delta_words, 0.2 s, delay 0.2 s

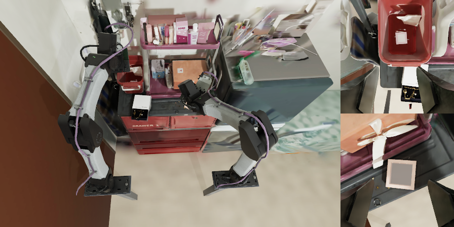R 137 811 527, 24 60 76, 91 13 -39, 87. L -231 675 603, -2 69 72, 100 -2 5, 60. Camera 923, 1 88 47, 100 -1 0

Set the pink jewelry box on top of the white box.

R left 10 down 35 away 21 tipaway 2 cw 4 tipright 2 L left 23 up 10 near 58 tipaway 1 tipleft 1 open 13
